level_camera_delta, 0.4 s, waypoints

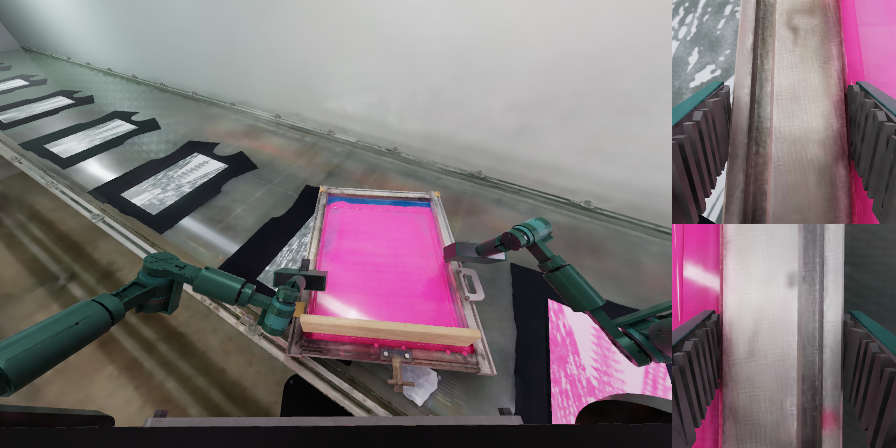R 437 726 460, -1 92 39, 100 4 -8, 45. L -101 721 407, 3 78 63, 100 2 -8, 45. Base. Camera 833, 0 75 66, 100 0 0

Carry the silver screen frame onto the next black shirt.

R500500500500500500455 L500500500500500500455 B507516513
